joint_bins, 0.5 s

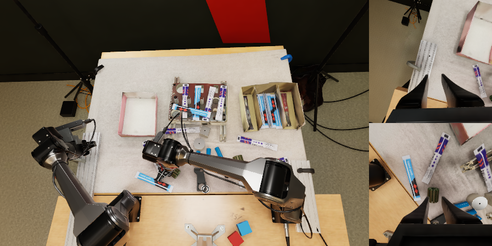R joints 72 111 -90 66 2 14, 142 126 93, 7 12 -99, 84 -54 -1, 28. L joints 45 64 -49 64 8 24, 196 446 151, 30 9 -95, 31 -95 1, 28. Camera -38 -1 955, 38 8 -92, 0 -100 -8

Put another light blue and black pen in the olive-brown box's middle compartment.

147 168 80 138 127 122 73 128 128 128 128 128 128 73
